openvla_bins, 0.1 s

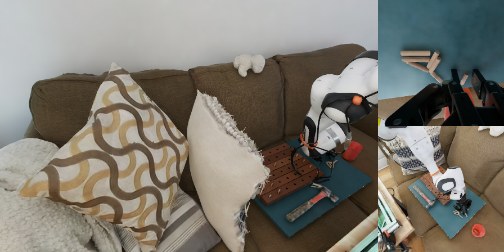R 723 150 1219, 53 61 60, -18 -60 78, 24. Camera 880, 5 -80 -60

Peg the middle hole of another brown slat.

129 128 128 128 128 128 70
